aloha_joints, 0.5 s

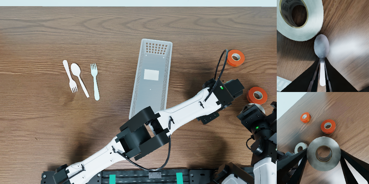R joints -36 47 19 -17 -9 14, 218 -379 97, 65 -28 -71, -62 -73 -28, 73. L joints -63 152 137 -71 1 -2, 244 -208 13, 3 -5 -100, -87 -50 -1, 13. Camera 54 25 792, 34 0 -94, 0 -100 0
[-1.097, 2.651, 2.383, -1.240, 0.011, -0.030, 0.14, -0.627, 0.829, 0.328, -0.304, -0.158, 0.238, 0.80]

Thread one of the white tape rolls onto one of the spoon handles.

[-1.094, 2.641, 2.431, -1.305, 0.020, -0.026, 0.00, -0.627, 0.829, 0.328, -0.304, -0.158, 0.238, 0.54]
